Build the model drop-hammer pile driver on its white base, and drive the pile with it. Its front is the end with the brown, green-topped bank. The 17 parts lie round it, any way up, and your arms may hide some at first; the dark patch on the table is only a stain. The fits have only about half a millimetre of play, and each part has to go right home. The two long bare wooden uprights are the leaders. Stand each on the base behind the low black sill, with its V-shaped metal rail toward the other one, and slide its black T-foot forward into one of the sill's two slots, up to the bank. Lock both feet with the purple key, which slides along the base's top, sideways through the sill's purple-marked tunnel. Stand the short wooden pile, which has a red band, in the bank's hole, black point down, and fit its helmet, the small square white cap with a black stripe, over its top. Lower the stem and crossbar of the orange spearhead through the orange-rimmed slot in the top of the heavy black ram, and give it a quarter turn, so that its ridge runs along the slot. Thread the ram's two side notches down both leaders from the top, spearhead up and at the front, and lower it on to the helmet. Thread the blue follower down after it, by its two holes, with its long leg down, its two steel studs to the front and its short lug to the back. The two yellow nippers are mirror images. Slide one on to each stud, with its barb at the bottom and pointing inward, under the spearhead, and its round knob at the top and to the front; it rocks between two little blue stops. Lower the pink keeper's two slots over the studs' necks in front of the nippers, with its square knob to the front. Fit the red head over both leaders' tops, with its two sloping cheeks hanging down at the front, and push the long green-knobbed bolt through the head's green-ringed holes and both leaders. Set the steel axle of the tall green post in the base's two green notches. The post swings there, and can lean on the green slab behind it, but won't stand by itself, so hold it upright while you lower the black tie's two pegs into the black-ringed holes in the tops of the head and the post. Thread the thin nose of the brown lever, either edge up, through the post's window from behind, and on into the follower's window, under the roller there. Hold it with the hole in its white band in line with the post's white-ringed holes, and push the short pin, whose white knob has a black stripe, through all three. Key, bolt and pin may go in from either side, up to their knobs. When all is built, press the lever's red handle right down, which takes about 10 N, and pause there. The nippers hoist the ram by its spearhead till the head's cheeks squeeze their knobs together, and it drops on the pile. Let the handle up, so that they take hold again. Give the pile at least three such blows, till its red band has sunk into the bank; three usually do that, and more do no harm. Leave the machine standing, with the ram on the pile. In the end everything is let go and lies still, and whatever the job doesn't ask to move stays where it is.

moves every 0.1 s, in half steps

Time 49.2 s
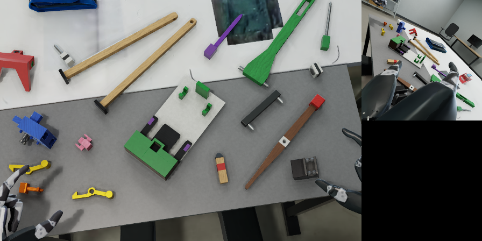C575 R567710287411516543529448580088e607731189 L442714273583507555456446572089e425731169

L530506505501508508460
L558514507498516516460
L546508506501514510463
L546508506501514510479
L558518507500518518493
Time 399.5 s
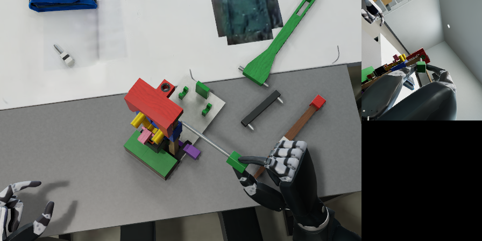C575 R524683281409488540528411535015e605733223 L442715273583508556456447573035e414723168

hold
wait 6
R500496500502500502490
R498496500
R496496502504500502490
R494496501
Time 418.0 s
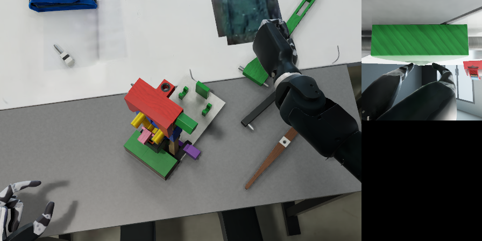C575 R557748364550550570419500558036e592707271 L442715273583508556456447573036e414723168

R500502504
hold
hold
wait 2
R504506504
R505510507
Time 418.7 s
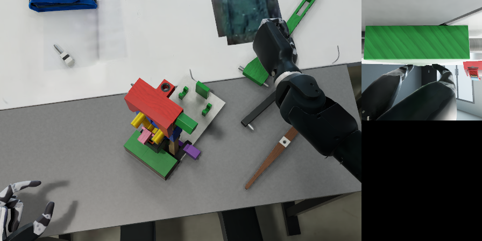C575 R557749365550550571419500558036e591707272 L442715273583508556456447573036e414723168

R505510507
R505510507
R505510509500500498500
R505510509
R500504504
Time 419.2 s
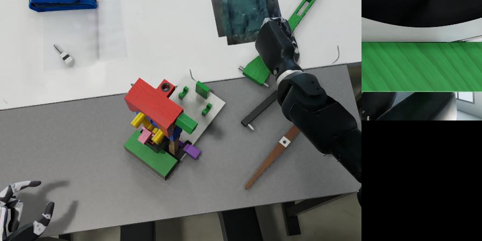C575 R559751367551550570419500558036e590707272 L442715273583508556456447573036e414723168

hold
hold
hold
hold
R502502500498498500462
R502502498498498500462
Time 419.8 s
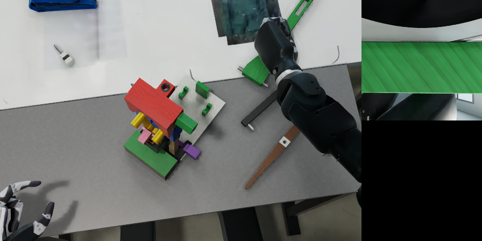C575 R558752367550550571418500558021e589707272 L442715273583508556456447573036e414723168

R504500498498500500484
R504500500498500500483
R504500500498500500483
R504500498
R504500498
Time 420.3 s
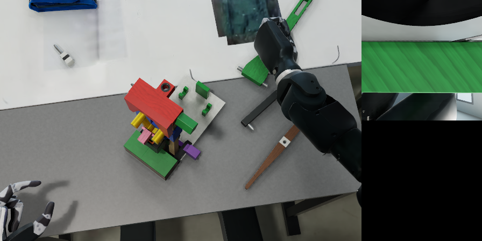C575 R558752367550550571418501557022e590707272 L442715273583508556456447573036e414723168

R504502500
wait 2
R500476500
R500452500500502502490
R502438502499504514490
R503430506500506526490
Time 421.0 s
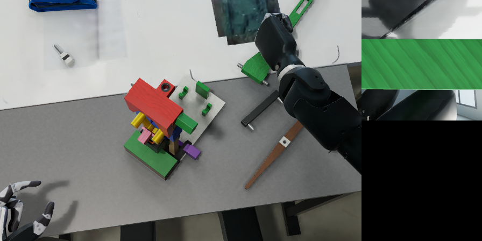C575 R557745366548556568419497559022e593704273 L442715273583508556456447573036e414723168

R507444507497510532490
R508460503495510534490
R504468502495510536490
R502470500495508536490
R502470500495508536490
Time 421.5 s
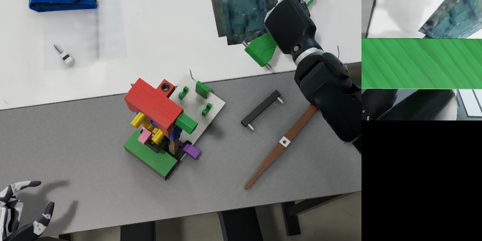C575 R558735367532573560429476567022e596702272 L442715273583508556456447573036e414724168

R502470498495508536490
R500464500497508536490 Le510508501
R500462500497508536490 Le510508501
R500460500495508536490
R502458500494508538490
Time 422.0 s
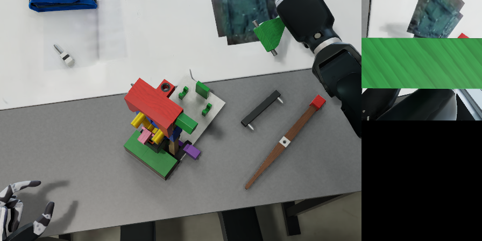C575 R556727367512583555443460572022e598703271 L442714273583508556456447573036e415724168

R502454500497506536490
R504452500497506536490
R504448500496506538490
R504446500498506538490
R504444498499504536490
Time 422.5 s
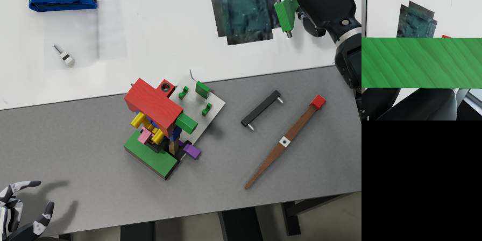C575 R556713366482584551465446576022e600703270 L442715273583508556456447573036e415724168

R506442497499504536490
R506440497498504538490
R507440495496504538490
R495450489494500538490
R485458487492496537490 Le510508501
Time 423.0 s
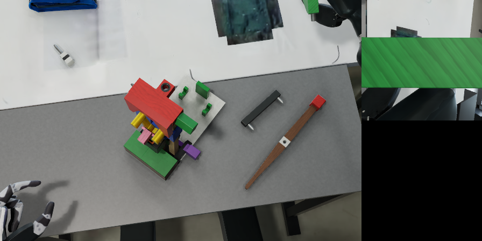C575 R556698365455575548485440579022e601703269 L442715273583508555456447573036e416724168

R476472480489494535490 Le512508501
R468480475487492535490
R463486470485490535490
R459492470483488535490
R459492468483486533490
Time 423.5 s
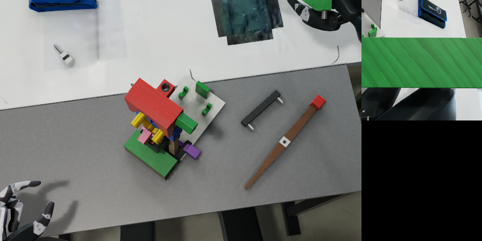C575 R549692358430563534495448585022e598707269 L442715273583508556456448573036e417725168

R459492466483486533490
R461488466483488533490
R461488466481486532490
R461486464481484532490
R465484465483486533490
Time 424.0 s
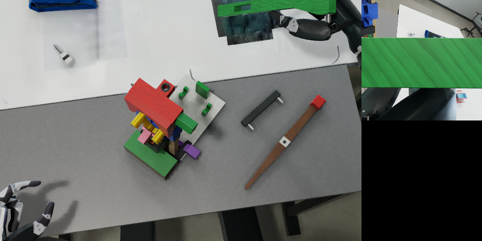C575 R540687349412544516497460592022e594711267 L442715273583508556456447573036e417725168

R467480463483486533490
R470480461481484532490
R472478461481482530490
R475476464481484530490
R477474466481484532490 Le510508501
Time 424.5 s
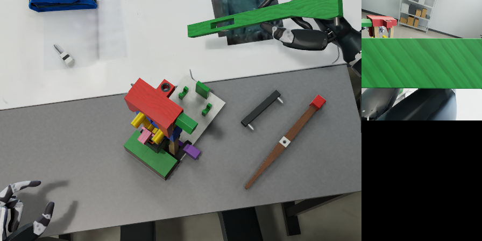C575 R535680340402519498493473596022e589715266 L442715273583508555456447573036e417725168

R479472464483482533490 Le510508501
R481474464481482530490e493512491
R485474464481482528490e501510490
R495474467481484526490
R499470468481484528490
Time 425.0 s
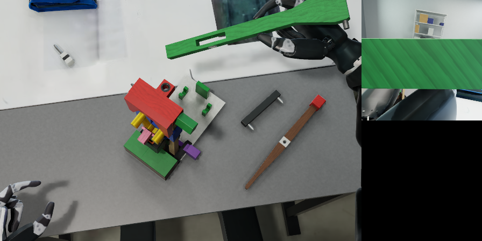C575 R532673332402493482483484597022e587717265 L442715273583508556456447573036e418726168

R497468466483482531490
R503474468484482525490
R511478471482484524490e540496486
R507482471482484522490
R499496466480480518490
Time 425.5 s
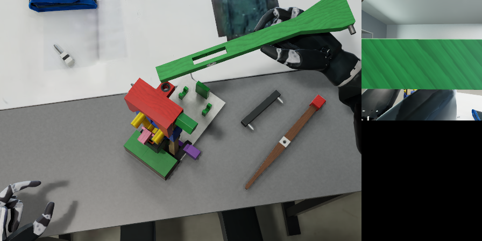C575 R531664322414461467467493594022e593717262 L442715273583508556456448573036e418726168

R490506461478476516490e524506482
R478528454477474510490
R476538452477474508490
R473544449475474508490 Le510506501
R469548449473474506490 Le510508501
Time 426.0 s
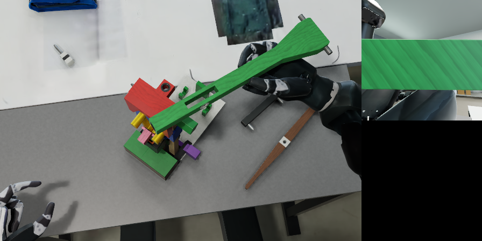C575 R525669310429444457445506583022e596720257 L442715273583508555456448573036e419727168

R471548449471474505490e519512472 L523490508502504498489
R475546449471474505490 L547482514504510498489
R484538458475480506490 L567470518506516499494
R487530465477482506490 L569466519506518499500
R487528467480484504490e519498486 L563466516506516499500
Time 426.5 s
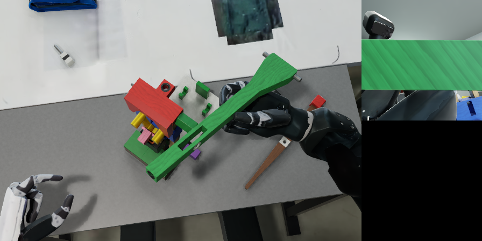C575 R520678299442431458428519567022e599723252 L453711276587507549462447576029e420730174

R492518479488492501490e524488496 L541476510504510498500
R499512488492496499490 L534480505504510500500
R503508490492496501490 L532482503502510500500
R495510485492492503490 L532480503504510500500
R495512485492494501490e522482506 L528482503504508500500
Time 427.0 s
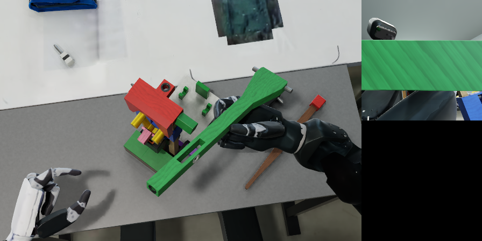C575 R518681296446426461424523561022e602722250 L460707278590506542467445577029e420731179

R495512487494494501490e529474511 L524486504502506500500
R501506492498496498490 L520488502
R504494498500498500490 L518490502502506498500
R501500494498498500490 L518490502502506498500
R497502492496496502490e519476512 L518490502
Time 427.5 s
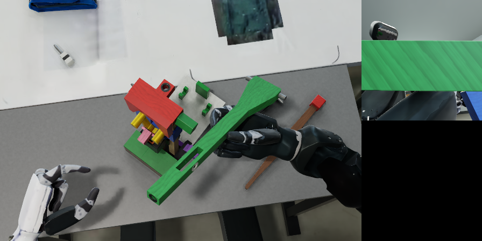C575 R518683293448423462422525557022e605719251 L464705278592505540469445578029e421732182

R497504492e523470516 L514490499502504500500
L510494499
R506488503 L506496501
R502494500 L504498500
R500496498
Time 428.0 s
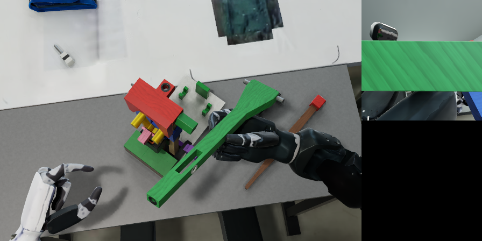C575 R517683293448423463421526556022e607716253 L465704278592505539470444577029e421732183

hold
L504498498
hold
hold
R497508488490494503490 L526484498502508500500
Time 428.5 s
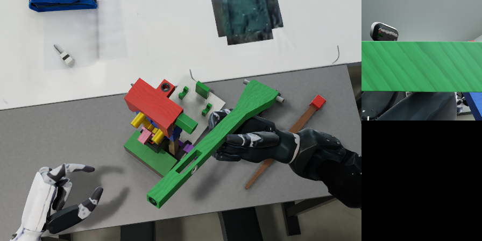C575 R517683293449423463421526555022e607716253 L466704278592505538471444578029e421733184

R492516475482488504490 L550468499504514498500
R489522469478484504490 L560460500506518499500
R489528469476484504490e507498495 L562456498508518499500
R489528469473486506490e508496497 L563454494508518501500
R492520473479488506490 L559456493508516501500
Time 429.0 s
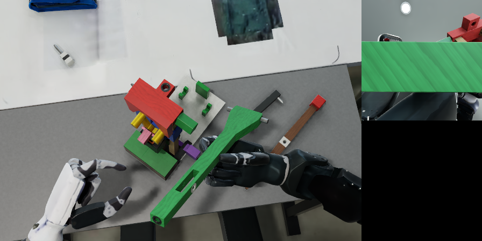C575 R515688285456414472414532539022e608717251 L480696277597504525482441579029e423734194

R498512478481490506490 L557454489508518501500
R494518475477488506490 L558454485508518501500
R492520473478488504490e504500496 L554456485508516499500
R494516481486492503490e503492506 L535472491506510499500
R499508490492496501490 L529480495504508500500
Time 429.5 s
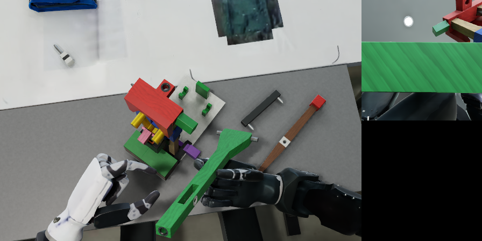C575 R514691280462409483410533527022e609717250 L491687275599504514492437578029e425735204

R502500498494498503490 L529486495502506500500
R499506492492496501490 L531484493504506500500
R497508492492496501490e501494506 L527486492502506500500
R497508492494496501490e503492508 L518490496
R498504496 L514494497
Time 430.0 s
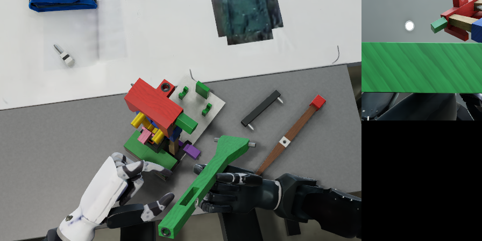C575 R514692279463408486408533523022e609717251 L497685274599504510495436577029e428736209

R502496502 L514498499
L516498500
L518498500e528510505
L516498500e530512503
Re503492508 L510496501
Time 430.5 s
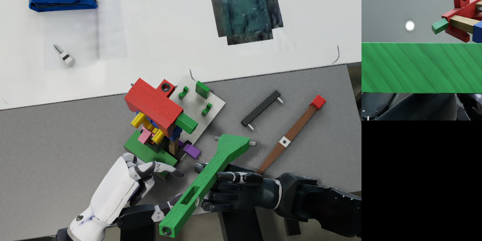C575 R514692279464408487408533523022e609716251 L501685273599504509496436577029e432738210

Re503492508
hold
hold
hold
hold
